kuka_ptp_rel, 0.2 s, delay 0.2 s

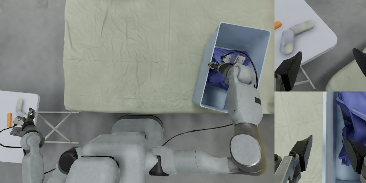R joints -89 -34 20 80 135 -40 -6, 506 -566 827, 34 3 -94, -25 -96 -13, 50. L joints 150 -54 -111 -134 -110 21 -48, 196 669 892, 43 64 -63, 83 -56 -1, 73. Camera 296 -189 1820, 4 11 -99, 0 -99 -11

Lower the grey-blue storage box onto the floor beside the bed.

R: PTP_REL {A1 -5.12, A2 -1.01, A3 1.57, A4 -1.88, A5 1.55, A6 1.24, A7 0.62}
R: GRIP(50.5)
L: GRIP(73.8)
